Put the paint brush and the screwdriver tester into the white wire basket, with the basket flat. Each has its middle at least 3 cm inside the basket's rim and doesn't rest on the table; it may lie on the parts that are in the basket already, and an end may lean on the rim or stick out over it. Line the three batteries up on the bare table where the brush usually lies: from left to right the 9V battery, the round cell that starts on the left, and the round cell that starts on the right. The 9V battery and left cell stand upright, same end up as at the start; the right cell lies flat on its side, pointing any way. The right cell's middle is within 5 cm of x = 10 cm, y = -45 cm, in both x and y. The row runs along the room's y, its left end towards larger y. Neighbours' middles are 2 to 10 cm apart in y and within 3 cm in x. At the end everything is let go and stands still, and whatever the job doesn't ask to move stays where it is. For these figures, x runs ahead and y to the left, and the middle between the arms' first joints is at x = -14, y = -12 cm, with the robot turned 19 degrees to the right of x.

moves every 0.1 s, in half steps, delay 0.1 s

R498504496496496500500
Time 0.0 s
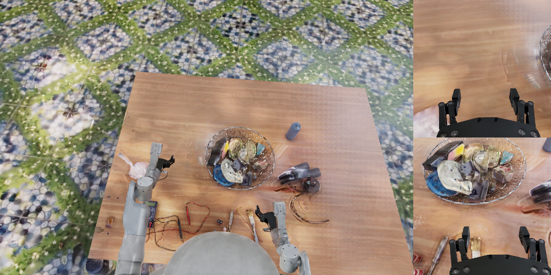C561 R569786322494556582600498508070e572740189 L457788383517557581598500479069e437752251

R495506491494494499500
R491510487486486495500
R486516478481480494500
R483516474477474492500
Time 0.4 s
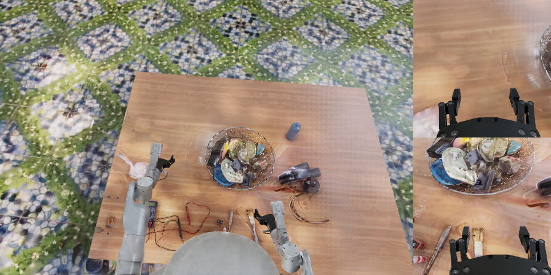C561 R567790318488565575598498518070e578739191 L457788383517557581598500479069e437752251

R479522468471468491500
R483520472471468491500
R486518476475472491500
R488514481481478492500
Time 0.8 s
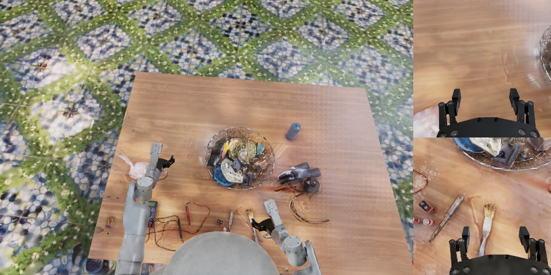C561 R562795311478580555592499539070e590738197 L457788383517557581598500479069e437752251

R490514483483482494500
R493510491488488497500
R498504498494492497500
hold
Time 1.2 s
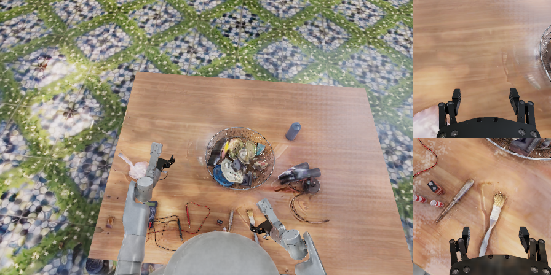C561 R561797308475585546588500548070e597737202 L457788383517557581598500479069e437752251

hold
hold
hold
R501510494498504500500
R501518488498506500500
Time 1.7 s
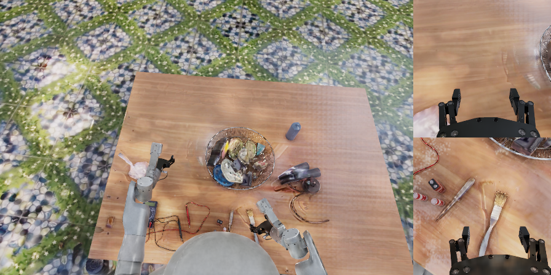C561 R561797308476586545588500547070e596737202 L457788383517557581598500479069e437752251

R503538472496514500487
R506552462494522497487
R503566450492526499481
R503570448492528499488
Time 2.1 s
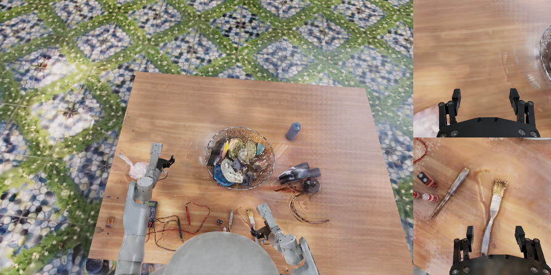C561 R562807302484587546594499535054e589738196 L457788383517557581598500479069e437752251

R505562452490524499486
R502550460492520501491
R504532476496514500493
R502522482498508500500
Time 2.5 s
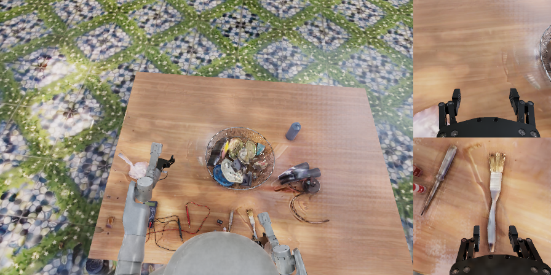C561 R563817295491590543598500522040e579739191 L457788383517557581598500479069e437752251

R501510492
R501504494
hold
hold
